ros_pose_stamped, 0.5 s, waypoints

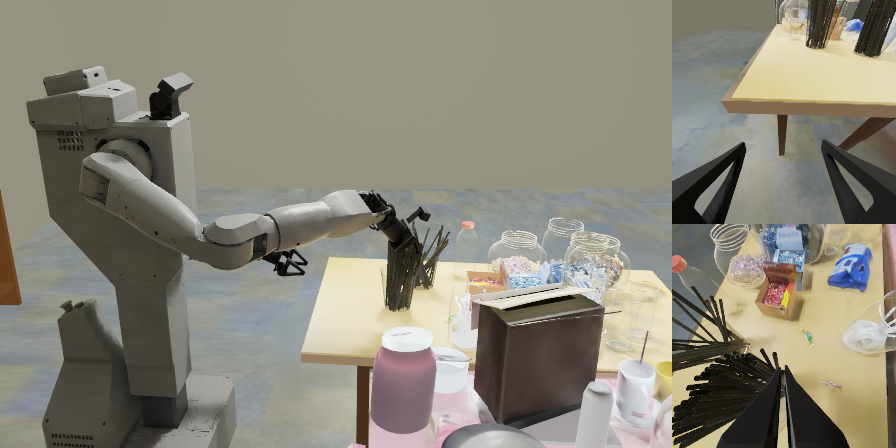R 820 -72 191, 63 26 -73, 25 -96 -12, 5. L 446 239 -5, 93 0 -38, 1 -100 2, 89. Base. Camera 735 -1733 881, -8 94 -34, 100 9 0
right_pose: {position: {x: 0.8202, y: -0.0715, z: 0.1907}, orientation: {x: -0.926, y: -0.094, z: -0.351, w: 0.102}}
right_gripper: {position: 0.0046}
left_pose: {position: {x: 0.4458, y: 0.2394, z: -0.0053}, orientation: {x: 0.830, y: 0.008, z: 0.557, w: 0.007}}
left_gripper: {position: 0.0893}
base: {forward: 0.0000, left: 0.0000, turn_left: 0.000}

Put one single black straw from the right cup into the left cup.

right_pose: {position: {x: 0.8488, y: -0.0812, z: 0.3709}, orientation: {x: -0.919, y: -0.109, z: -0.363, w: 0.103}}
right_gripper: {position: 0.0020}
left_pose: {position: {x: 0.4459, y: 0.2395, z: -0.0052}, orientation: {x: 0.830, y: 0.008, z: 0.557, w: 0.007}}
